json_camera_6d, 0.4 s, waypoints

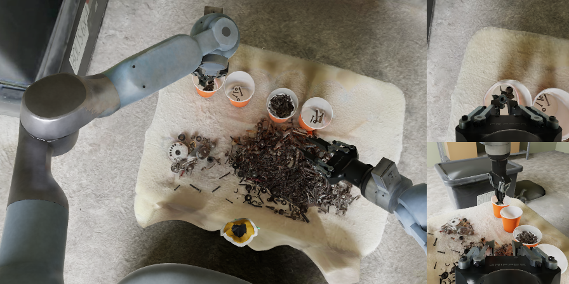R 203 6 1172, -63 -40 67, 67 -72 20, 30. L -19 -160 1321, -7 15 99, 99 8 6, 14. Camera 1302, 0 -27 -96
{"right": {"position": [0.203, 0.006, 1.172], "rotation": [-0.399, -0.572, -0.717, 0.671, -0.715, 0.197], "gripper": 0.030}, "left": {"position": [-0.019, -0.160, 1.321], "rotation": [0.073, -0.986, 0.152, 0.995, 0.082, 0.058], "gripper": 0.014}}

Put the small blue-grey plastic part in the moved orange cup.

{"right": {"position": [0.202, 0.007, 1.173], "rotation": [-0.399, -0.571, -0.717, 0.670, -0.716, 0.197], "gripper": 0.030}, "left": {"position": [-0.019, -0.155, 1.330], "rotation": [0.079, -0.985, 0.156, 0.995, 0.087, 0.047], "gripper": 0.007}}
